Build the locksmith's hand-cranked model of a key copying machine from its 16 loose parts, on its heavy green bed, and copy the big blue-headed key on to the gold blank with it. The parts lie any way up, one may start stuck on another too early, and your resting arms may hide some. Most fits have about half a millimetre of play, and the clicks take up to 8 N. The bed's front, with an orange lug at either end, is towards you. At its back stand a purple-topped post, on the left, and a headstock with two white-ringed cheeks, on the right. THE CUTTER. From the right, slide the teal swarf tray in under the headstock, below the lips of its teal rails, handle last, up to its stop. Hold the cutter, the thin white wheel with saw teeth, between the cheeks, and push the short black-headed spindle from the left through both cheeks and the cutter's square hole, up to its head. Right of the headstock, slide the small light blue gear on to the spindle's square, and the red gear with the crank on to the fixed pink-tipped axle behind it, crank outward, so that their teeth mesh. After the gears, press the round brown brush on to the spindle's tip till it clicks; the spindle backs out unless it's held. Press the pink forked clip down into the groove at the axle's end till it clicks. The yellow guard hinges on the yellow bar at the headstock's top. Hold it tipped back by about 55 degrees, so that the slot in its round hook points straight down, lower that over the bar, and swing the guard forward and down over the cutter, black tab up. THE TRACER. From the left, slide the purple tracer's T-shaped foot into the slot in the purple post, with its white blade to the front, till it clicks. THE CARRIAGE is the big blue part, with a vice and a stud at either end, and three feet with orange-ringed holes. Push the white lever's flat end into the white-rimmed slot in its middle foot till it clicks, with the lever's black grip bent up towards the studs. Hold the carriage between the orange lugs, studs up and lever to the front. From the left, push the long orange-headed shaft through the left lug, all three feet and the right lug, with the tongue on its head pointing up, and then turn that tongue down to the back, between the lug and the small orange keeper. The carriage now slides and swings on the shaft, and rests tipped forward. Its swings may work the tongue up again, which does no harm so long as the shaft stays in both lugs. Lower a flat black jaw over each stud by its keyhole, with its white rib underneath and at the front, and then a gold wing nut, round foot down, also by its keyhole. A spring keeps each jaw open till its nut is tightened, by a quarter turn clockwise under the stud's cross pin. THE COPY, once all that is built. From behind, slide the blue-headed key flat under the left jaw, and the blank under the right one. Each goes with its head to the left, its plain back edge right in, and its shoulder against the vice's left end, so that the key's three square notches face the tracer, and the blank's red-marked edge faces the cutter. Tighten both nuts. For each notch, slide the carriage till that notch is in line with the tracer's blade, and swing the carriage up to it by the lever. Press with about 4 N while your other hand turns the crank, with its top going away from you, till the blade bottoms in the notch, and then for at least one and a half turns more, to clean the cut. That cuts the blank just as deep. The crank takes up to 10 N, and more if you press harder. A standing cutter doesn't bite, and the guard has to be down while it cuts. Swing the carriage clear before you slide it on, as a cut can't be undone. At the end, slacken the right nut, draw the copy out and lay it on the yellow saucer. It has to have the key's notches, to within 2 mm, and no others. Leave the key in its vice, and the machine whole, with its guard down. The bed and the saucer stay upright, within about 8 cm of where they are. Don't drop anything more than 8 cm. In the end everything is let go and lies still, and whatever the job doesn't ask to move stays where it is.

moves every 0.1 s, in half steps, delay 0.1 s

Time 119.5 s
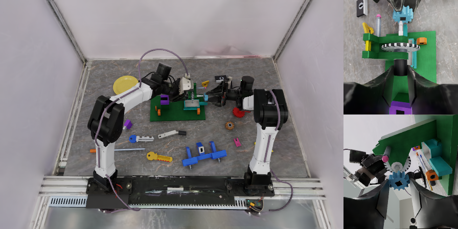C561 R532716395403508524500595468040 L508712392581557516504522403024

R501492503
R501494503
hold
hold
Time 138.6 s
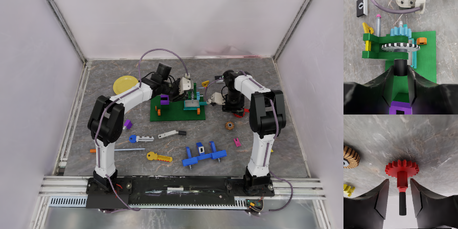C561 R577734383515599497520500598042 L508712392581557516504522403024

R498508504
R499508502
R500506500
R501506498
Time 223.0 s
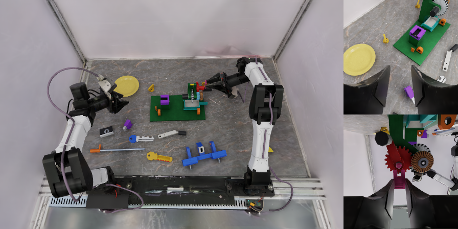C561 R532708406414552499500499400021 L439692379573530562565501424039

R500510500
R498512499
R494512499
R491508501
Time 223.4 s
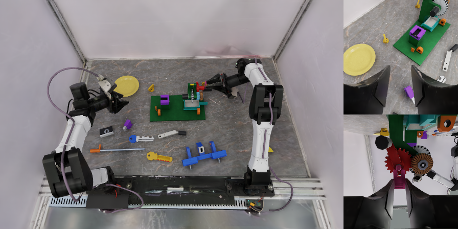C561 R532709406414551499500499400021 L439692379573530562565501424039

R489506500
R487504499
R486504498
R492504499
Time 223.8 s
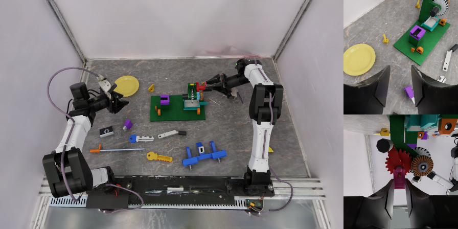C561 R532710406414551500500501400021 L439692379573530562565501424039

R498506499494500498490
R500506500494500498490
R498508499494500498490
R498508499494500498490
R498508499494500498490
R498508499494500498490
R498508499494500498490
R498508499494500498490
R498506499494500498490
R498506499494500498490
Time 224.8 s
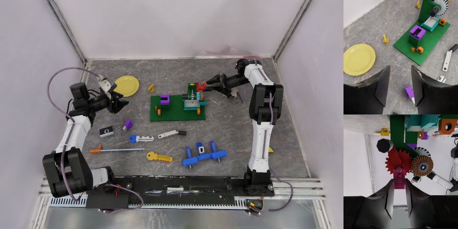C561 R532710406414551500500501400021 L439692379573530562565501424039

R500508500494500498490
R500510500
R498512499
R498514499
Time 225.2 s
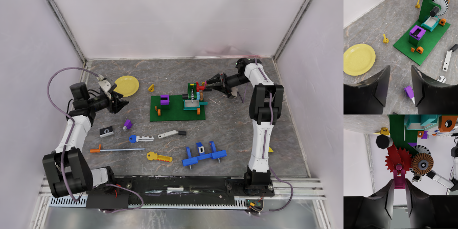C561 R532709406414551500500500400021 L439692379573530562565501424039

R500514500
R498512499
R497510501
R498508499
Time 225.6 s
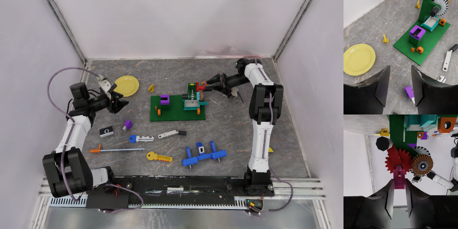C561 R532709406414552500500500400021 L439692379573530562565501424039

R500508500
R500506500
R500506500
R499518497497500497490
R497528497494498493490
R499540497493498491490
R502548496494498489490
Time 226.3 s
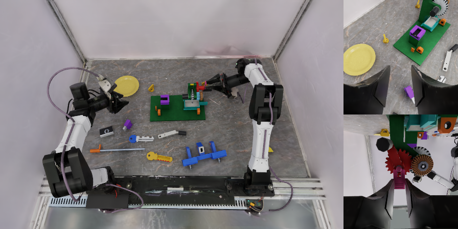C561 R532710406414551499500499400021 L439692379573530562565501424039

R504558495493498486490
R507550494497498488490
R507542494497500486490
R507542494497500488490
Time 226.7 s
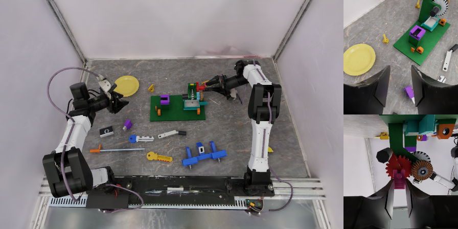C561 R532713407414552498501497400021 L439692379573530562565501424039

R504528495499500491490
R502516496501500494490
R499506497502500496490
R498494499504500500490
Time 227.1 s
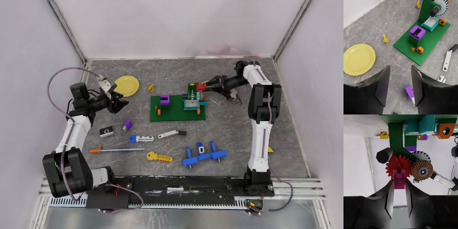C561 R532713407414551498500496400021 L439692379573530562565501424039

hold
hold
hold
hold
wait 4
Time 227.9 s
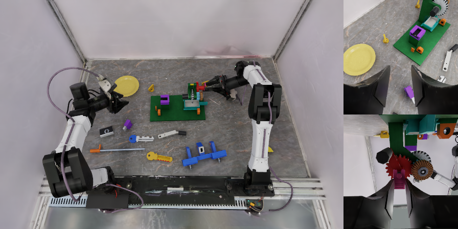C561 R532713407413550499500497400021 L439692379573530562565501424039

hold
hold
R498496499
hold
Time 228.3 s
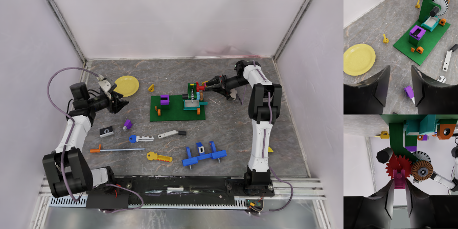C561 R532713407414551499500498400021 L439692379573530562565501424039

hold
hold
hold
R504502502499500502517
R507504505498502504517
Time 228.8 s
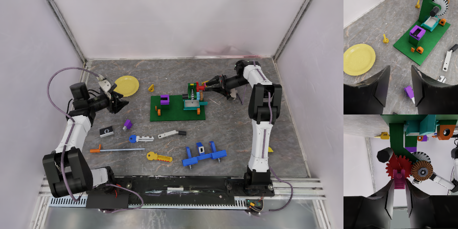C561 R532713407414552499500498400021 L439692379573530562565501424039

R505502504498502504516
R505498504499502506500
R503496503499502508500
R503494503499502508500
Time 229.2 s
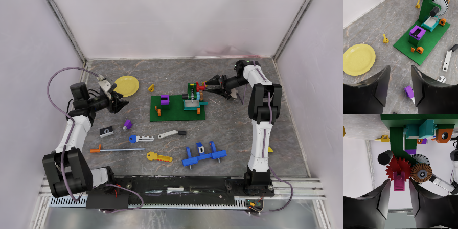C561 R532714406416554499500498400037 L439692379573530562565501424039

R503492503498502510500
R503492503498502510500
R503492503498502510500
R501492503498502510500
R499494502499502508500
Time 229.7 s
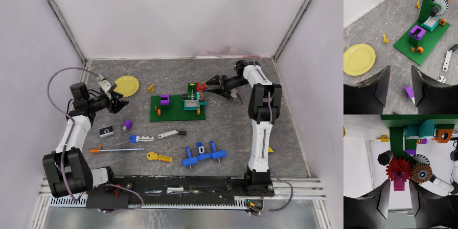C561 R532714406416553499500498400037 L439692379573530562565501424039

R499496502499502506500
hold
hold
R502504501
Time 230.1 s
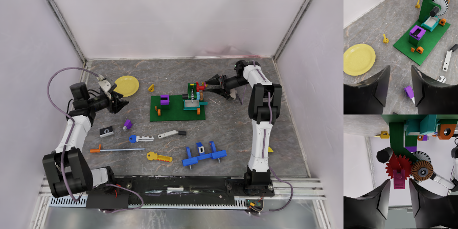C561 R532713406414551499500498400037 L439692379573530562565501424039

R504504502
R502504501
hold
hold
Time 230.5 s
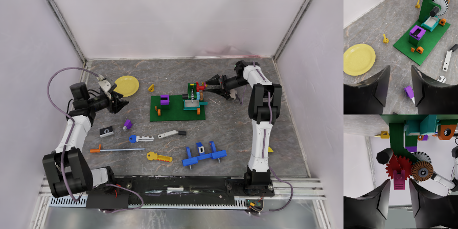C561 R532713407414550499500498400037 L439692379573530562565501424039

hold
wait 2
R523492497501498498507
R544484493501498498507
R569472486509496493505
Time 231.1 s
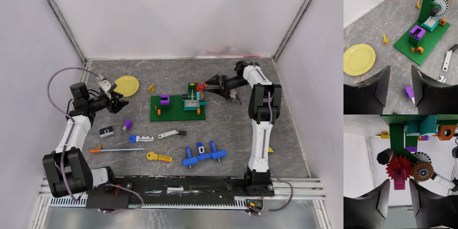C561 R532713407414550499499498400041 L439692379573530562565501424039

R583464479518494488500
R565472475518492488500
R555466463528488479500
R547454455540484472500
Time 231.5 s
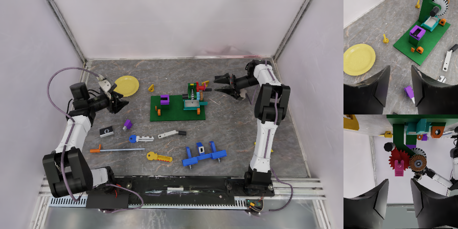C561 R544711406414552503497501400043 L439692379573530562565501424039

R549444440550480465500
R558436435556480461500
R562446435557480457500
R562462435556480454500
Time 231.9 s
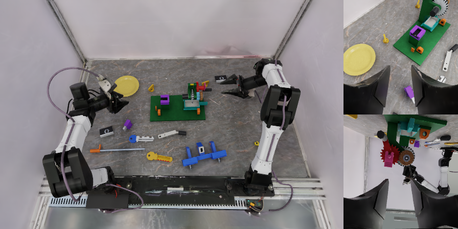C561 R551705398421560508504518402043 L439692379573530562565501424039

R560476434553478453500
R561482433552476450500
R561486433552476450500
R565490430551476448500
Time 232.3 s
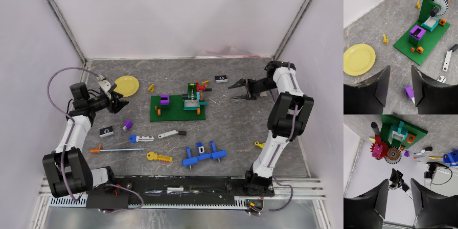C561 R559701387431570516514535407043 L439692379573530562565501424039

R565494428548476444500
R566498430546476443500
R567504429543476440500
R567510429541476439500
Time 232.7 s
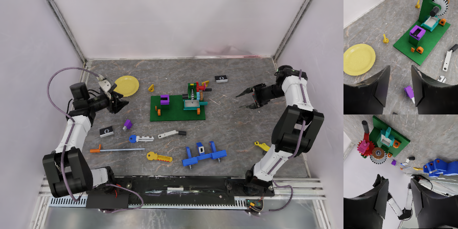C561 R567700375444579525529547417043 L439692379573530562565501424039

R568516427537476438500
R569518429536476437500
R556514454528480449500
R558516455526480448500
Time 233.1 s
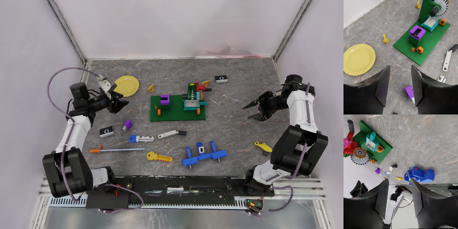C561 R573702362460586533546550426043 L439692379573530562565501424039

R561522454523480445500
R552520459520484454500
R556518454519484450500
R561518454519482445500
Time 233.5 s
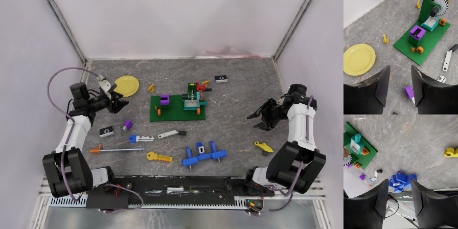C561 R578705354473588538558546433043 L439692379573530562565501424039

R555522463514486452500
R558522455514486447500
R563524453513484443500
R558524461510486450500
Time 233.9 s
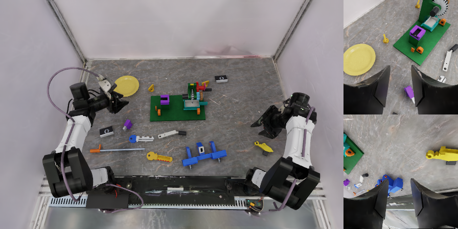C561 R583709346486590542569539439043 L439692379573530562565501424039

R560524456509486447500
R566526456507486442500
R559524462506490450500
R561524459503490447500
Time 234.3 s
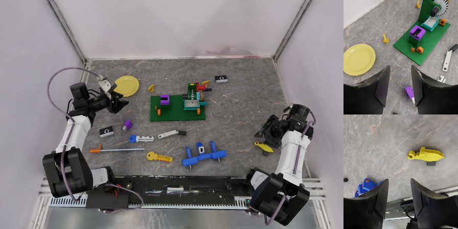C561 R588715337500590544577528443043 L439692379573530562565501424039

R562520466502490449500
R561526465502490449500
R556524471500492454500
R551518482502494460500
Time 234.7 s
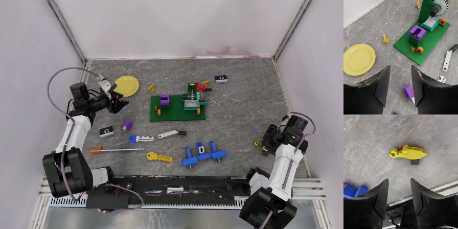C561 R592720330513589544582515445043 L439692379573530562565501424039

R547514492501494466500
R544510495502496470500
R540506502502496475500
R536504507503496477500
